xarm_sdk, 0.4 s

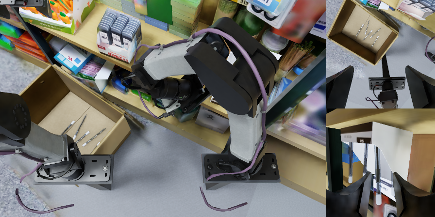R 224 -163 526, 24 -74 -62, 94 34 -6, 37. L 278 271 755, 46 -2 -89, -1 -100 2, 87. Camera -116 -5 1154, 39 -2 -92, -1 -100 1
right.set_servo_cartesian([223.9, -162.7, 526.1, -174.9, 51.1, 114.1])
right.set_gripper_position(357)
left.set_servo_cartesian([278.4, 271.2, 755.2, 178.7, -27.5, 0.0])
left.set_gripper_position(850)

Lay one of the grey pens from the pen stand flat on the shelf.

right.set_servo_cartesian([222.2, -171.8, 539.2, -170.3, 53.7, 118.9])
right.set_gripper_position(355)
